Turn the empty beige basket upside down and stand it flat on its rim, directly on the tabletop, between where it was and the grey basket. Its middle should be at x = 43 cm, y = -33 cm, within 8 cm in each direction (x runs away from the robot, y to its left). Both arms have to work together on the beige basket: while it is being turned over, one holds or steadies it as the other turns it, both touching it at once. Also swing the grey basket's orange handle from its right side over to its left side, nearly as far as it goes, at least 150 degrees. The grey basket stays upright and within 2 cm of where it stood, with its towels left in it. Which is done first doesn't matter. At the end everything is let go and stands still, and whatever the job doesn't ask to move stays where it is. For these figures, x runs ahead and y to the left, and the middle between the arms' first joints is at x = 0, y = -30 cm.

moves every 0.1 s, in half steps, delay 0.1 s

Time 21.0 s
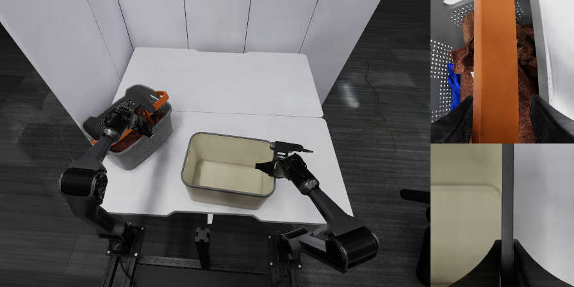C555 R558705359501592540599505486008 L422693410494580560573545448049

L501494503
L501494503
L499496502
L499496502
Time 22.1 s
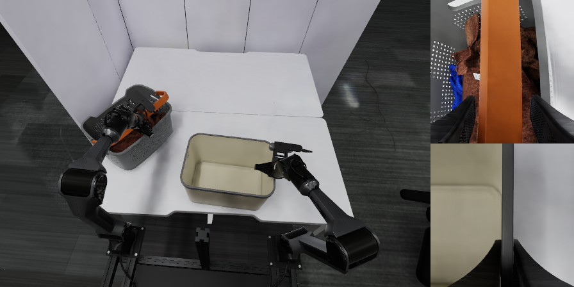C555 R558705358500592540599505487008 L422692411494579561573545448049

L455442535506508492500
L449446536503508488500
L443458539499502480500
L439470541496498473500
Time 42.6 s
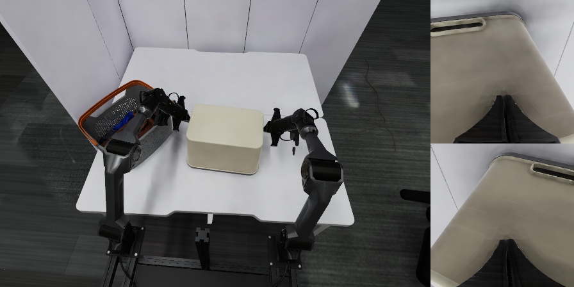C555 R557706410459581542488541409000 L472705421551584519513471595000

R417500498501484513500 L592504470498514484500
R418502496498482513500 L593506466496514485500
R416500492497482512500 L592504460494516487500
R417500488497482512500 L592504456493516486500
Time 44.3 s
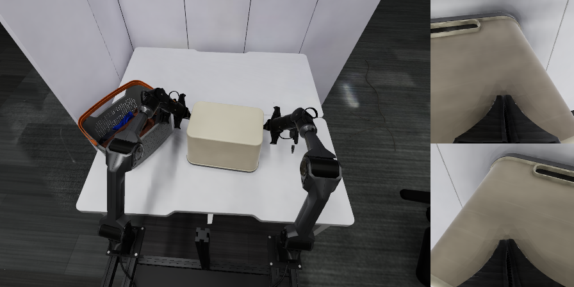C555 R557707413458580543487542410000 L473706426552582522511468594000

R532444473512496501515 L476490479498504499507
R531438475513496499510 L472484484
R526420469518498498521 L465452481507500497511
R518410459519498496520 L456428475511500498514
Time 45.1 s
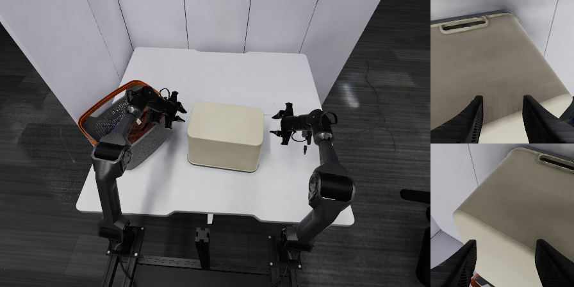C555 R563687403458573554488555417054 L466693418554580526513462592041

R501482491 L488460482510498499509
R502488494 L490470486508498498500
R502486497 L489472488507498500500
R502486497 L491472489507498500500
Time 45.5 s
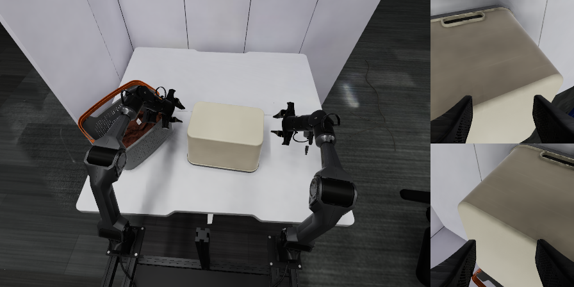C555 R563685401458572555488556418054 L465688415555578529513458590055

R502488497 L491472489506498499500
R501490498 L491474489506498499500
R500494500 L491476492506498499500
L492482494
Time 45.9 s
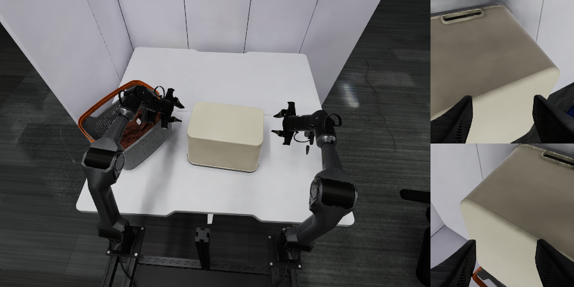C555 R563684401458572556489557419054 L465685413555578531513456589055

L492486497
L492488497
L492488497
L492486497
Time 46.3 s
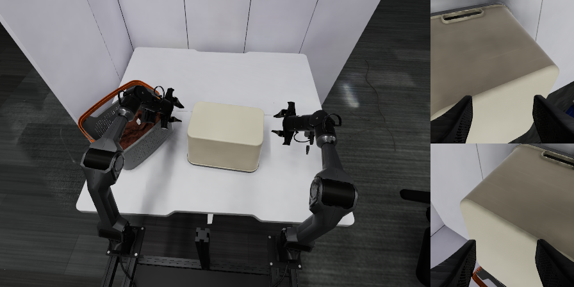C555 R563684401458572556489557419054 L465685413555577531512456589055

L493488500
L496494499
hold
hold
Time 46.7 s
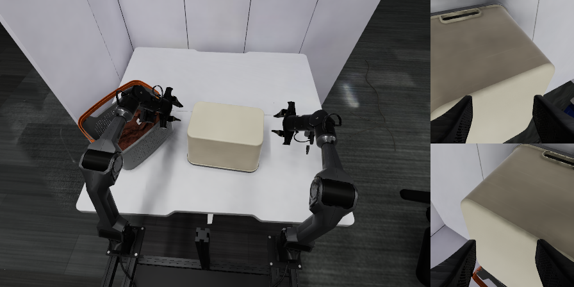C555 R563684401458571556489557419054 L464683413555577532512454588055

hold
hold
hold
hold
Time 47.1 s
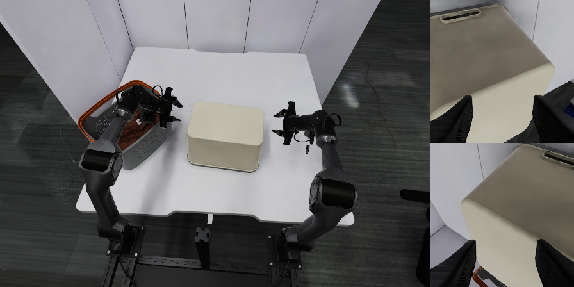C555 R563684401458571556489557419054 L464683413555577532512454588055

hold
hold
hold
hold
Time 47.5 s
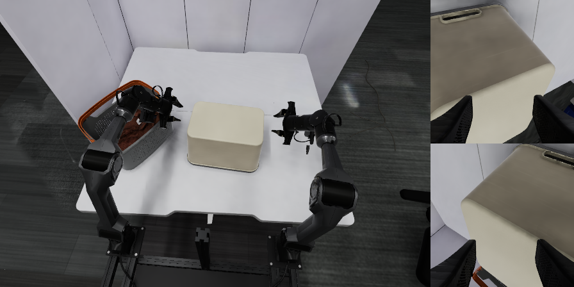C555 R563684401458571556489557419054 L464683413555577532512454588055

hold
hold
hold
hold
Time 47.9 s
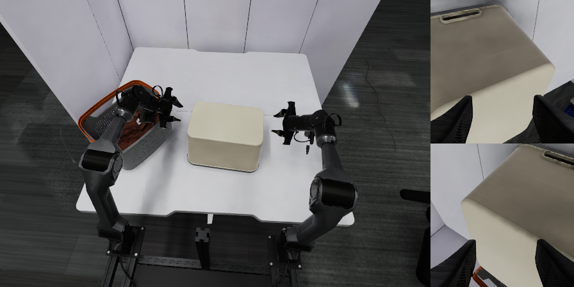C555 R563684401458571556489557419054 L464683413555577532512454588055

done
